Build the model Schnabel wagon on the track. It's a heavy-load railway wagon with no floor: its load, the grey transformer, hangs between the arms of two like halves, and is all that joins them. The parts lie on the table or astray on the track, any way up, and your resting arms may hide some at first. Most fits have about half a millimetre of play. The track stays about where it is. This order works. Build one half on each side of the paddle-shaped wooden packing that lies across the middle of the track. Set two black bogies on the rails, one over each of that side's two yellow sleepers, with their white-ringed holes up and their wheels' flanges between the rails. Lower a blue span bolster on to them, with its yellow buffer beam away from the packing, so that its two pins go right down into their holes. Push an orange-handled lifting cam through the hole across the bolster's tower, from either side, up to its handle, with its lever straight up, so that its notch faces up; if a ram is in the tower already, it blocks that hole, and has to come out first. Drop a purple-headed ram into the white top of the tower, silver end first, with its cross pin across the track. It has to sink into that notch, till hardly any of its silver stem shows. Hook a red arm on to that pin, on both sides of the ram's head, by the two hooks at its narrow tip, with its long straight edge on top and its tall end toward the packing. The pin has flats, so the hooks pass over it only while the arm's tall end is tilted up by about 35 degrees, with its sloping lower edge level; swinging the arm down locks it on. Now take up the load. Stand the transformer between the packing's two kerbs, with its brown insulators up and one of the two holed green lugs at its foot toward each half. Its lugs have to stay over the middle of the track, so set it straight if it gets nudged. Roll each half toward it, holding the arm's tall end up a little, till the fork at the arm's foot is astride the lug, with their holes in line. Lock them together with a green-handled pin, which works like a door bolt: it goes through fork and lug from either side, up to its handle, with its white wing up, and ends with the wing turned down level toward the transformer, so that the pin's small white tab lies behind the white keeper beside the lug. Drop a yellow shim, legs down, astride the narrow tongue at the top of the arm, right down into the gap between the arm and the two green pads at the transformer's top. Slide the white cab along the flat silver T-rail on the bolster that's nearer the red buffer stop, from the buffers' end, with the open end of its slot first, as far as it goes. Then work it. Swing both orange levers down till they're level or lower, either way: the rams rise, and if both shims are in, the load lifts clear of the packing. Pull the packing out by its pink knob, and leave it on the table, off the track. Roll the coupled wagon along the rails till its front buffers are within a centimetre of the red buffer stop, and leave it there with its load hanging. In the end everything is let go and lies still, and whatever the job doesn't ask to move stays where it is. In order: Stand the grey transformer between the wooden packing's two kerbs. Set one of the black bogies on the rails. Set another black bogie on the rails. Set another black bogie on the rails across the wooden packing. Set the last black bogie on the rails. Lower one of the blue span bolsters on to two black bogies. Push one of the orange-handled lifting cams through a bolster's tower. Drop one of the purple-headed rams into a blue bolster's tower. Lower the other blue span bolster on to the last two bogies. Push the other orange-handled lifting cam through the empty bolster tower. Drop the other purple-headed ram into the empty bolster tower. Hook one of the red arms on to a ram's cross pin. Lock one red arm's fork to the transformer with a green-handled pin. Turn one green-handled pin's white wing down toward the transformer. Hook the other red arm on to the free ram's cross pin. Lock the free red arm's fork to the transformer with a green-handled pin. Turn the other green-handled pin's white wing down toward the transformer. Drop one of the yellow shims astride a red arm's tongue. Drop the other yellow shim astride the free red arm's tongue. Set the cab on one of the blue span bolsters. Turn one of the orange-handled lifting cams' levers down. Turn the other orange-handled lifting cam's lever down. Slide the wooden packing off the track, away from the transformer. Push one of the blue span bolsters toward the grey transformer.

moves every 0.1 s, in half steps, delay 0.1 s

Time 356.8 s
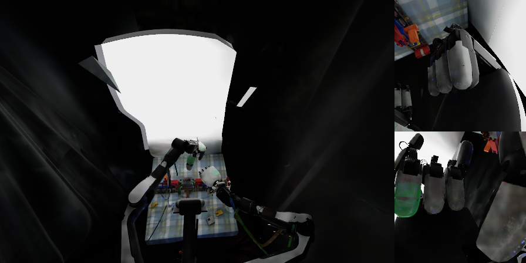C550 R503755371440580494548531418040 L487746402521584450552534578090

R504496471514468479508
R501496470513468478509
R500500473514468475508
R496500473512470474509
R493502472513470471508
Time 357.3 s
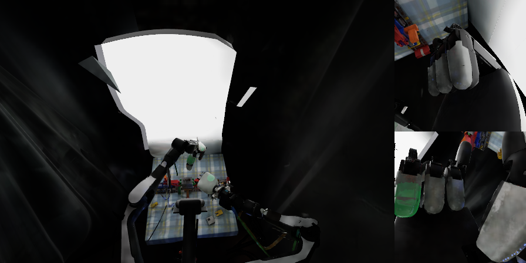C550 R502755364459591489574526438045 L487746402521584450552534578090

R488502470513474471509
R485504470514474470508
R485504470514476470509
R479506468515478468508
R478508469519480466509
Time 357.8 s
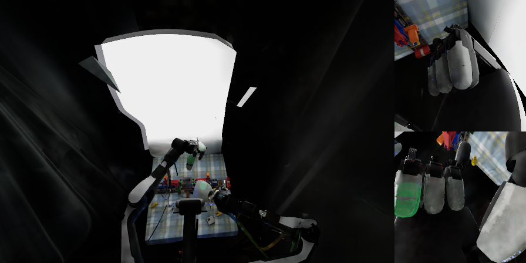C550 R501757357484598492589511456050 L487746402521584450552534578090

R477510471524480463508
R472514467528480466509
R468516462525480470508
R463526458526482471510
R457532454524484477508
